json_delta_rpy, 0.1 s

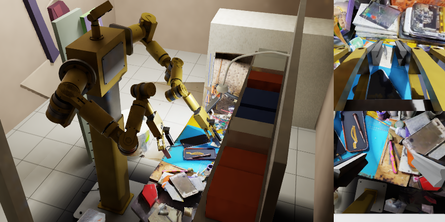R 425 -206 128, 43 7 -90, 17 -99 0, 87. L 610 66 35, 57 5 -82, 10 -100 0, 25. Camera 860 -1475 1290, -28 78 -56, 94 34 0

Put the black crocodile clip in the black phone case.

{"right": {"grip": 0.97}, "left": {"position": {"x": 0.4, "y": 1.1, "z": 0.5}, "grip": 0.28}}
